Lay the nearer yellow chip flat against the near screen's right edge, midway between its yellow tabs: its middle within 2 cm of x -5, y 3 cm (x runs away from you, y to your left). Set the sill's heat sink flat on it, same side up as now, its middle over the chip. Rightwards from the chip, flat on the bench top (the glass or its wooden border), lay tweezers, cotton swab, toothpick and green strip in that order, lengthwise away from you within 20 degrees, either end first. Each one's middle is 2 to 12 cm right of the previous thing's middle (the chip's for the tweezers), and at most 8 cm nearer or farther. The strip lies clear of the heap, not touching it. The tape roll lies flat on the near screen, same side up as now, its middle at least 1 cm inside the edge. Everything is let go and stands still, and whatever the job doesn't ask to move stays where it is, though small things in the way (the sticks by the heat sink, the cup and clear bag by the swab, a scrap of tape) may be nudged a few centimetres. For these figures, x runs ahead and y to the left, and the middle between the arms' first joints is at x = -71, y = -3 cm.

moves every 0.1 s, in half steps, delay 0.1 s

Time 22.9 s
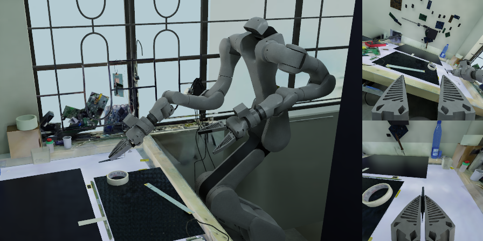C521 R415703657429560462453500588008e544655733 L521667620412538470457468585119e669622688

R503514497e497504509
R503516499e496504511
R499512502
R499504497
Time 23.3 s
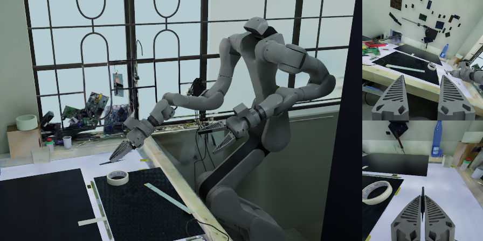C521 R415705658429560463453500588008e544655734 L521667620412538470457468585119e669622688

R502502494500500500518
R502500494500500500518
R503498492500500500515
R502500494
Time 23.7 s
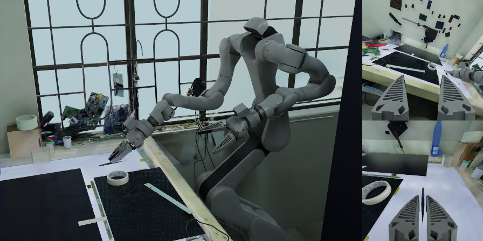C521 R415706658429560463454500589024e544655734 L521667620412538470457468585119e669622688

R504500495
R503500497
hold
hold
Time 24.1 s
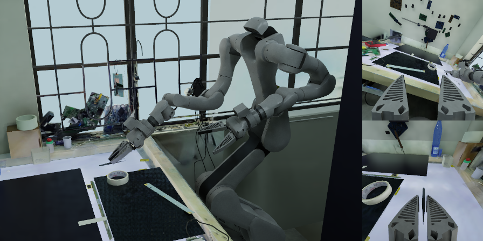C521 R415706657429560463454500589025e544655734 L521667620412538470457468585119e669622688

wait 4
R500490500
R500478500
R499456502500500500511
R496438501498500499511
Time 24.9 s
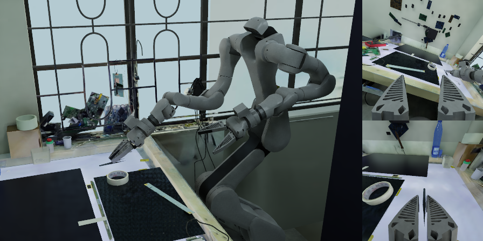C521 R416703657429561463453500589027e544655733 L521667620412538470457468585119e669622688

R494458500498500499506
R496482501
R497496501
R497498501
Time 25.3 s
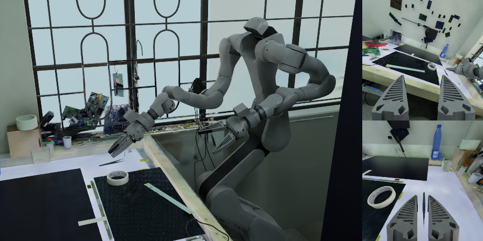C521 R416697657430560463453500588035e543654732 L521667620412538470457468585119e669622688

hold
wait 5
R497500501e501502503
R496500501497498501500e500502506
R492498504497494503500e500506511
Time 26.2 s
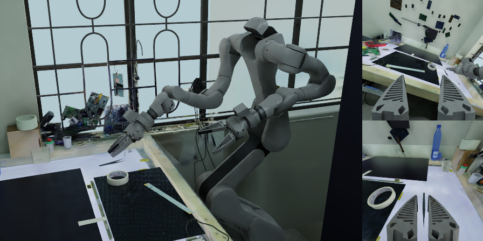C521 R415696657430560462453501588035e543654732 L521667620412538470457468585119e669622688

R487498506496492505500e499506515
R487500508494490504500e498508518
R486498510494488504500e496508522
R489496513494484504500e498510525
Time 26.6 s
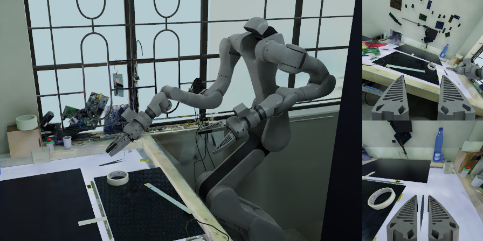C521 R413696658431557456448503585035e542655735 L521667620412538470457468585119e669622688

R492496516494482504500e497510526
R497496520496480505500e497510531
R503498522498478506500e499510533
R508500524498476506500e499510533
